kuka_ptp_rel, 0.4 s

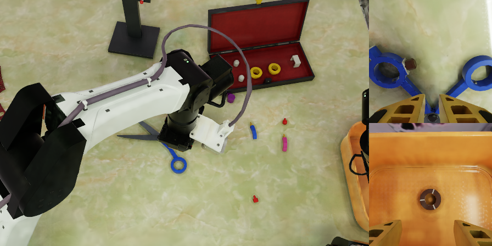R joints -12 74 40 -49 33 78, 186 -438 75, -2 -56 -83, -100 3 0, 48. L joints -51 127 101 -64 0 60, 275 -16 37, 0 1 -100, -94 34 1, 13. Camera 2 3 707, 42 -4 -91, -2 -100 4

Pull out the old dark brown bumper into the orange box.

R: PTP_REL {A1 -0.04, A2 -0.09, A3 -0.10, A4 0.06, A5 0.02, A6 -0.04}
R: GRIP(49.3)
L: PTP_REL {A1 0.06, A2 -0.15, A3 -0.30, A4 0.13, A5 -0.08, A6 0.06}
L: GRIP(11.8)
